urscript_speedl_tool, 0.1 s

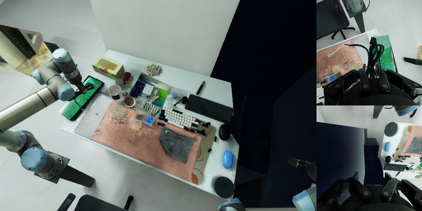R 619 866 179, 19 88 44, -94 4 33, 88. L -466 1029 647, -1 100 -1, -72 0 69, 36. Camera 1307, 0 88 47, 100 0 0

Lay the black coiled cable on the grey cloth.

speedl(in_tool([0.000, 0.000, 0.000, 0.00, 0.00, 0.00]), a=5) # right
rq_move(0) # right
speedl(in_tool([-0.242, -0.203, 0.017, 0.00, 0.01, -0.21]), a=5) # left
rq_move(255) # left
